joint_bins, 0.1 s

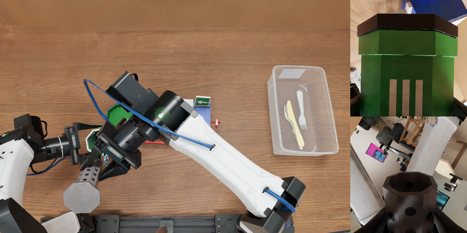R joints 51 100 106 -65 -68 88, 126 142 349, -60 73 -32, -53 -66 -53, 37. L joints 24 80 48 -63 64 -53, 246 193 160, 32 -85 -43, 89 11 44, 72. Camera 53 -32 861, 35 1 -94, -1 -100 -1

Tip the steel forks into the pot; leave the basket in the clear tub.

128 128 128 128 128 128 0 128 128 128 128 128 128 87
